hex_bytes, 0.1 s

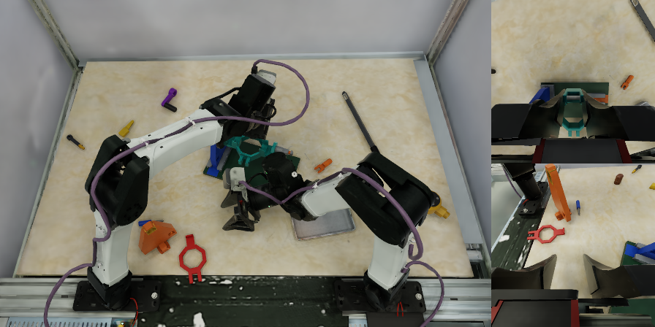R -86 897 354, -94 32 -13, -11 8 99, 58. L -3 832 573, 25 72 64, 94 -1 -35, 32. Camera 953, -3 87 49, 100 4 0

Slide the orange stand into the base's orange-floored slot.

8137FF8C688F7FE7DE57F800800800800800800FFE
